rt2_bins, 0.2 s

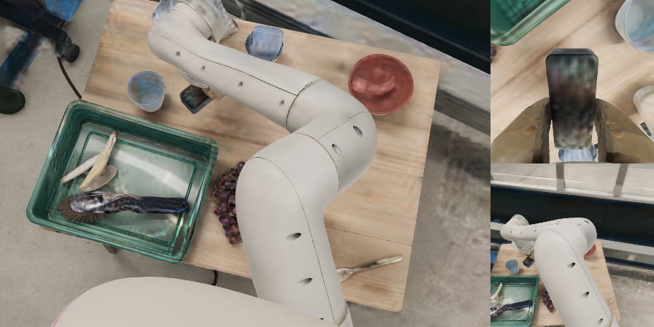R 668 193 118, 12 -7 -99, 60 80 1, 47. Camera 146 10 1307, 30 6 -95, 20 -98 0

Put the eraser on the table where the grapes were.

0 128 128 90 128 128 128 247
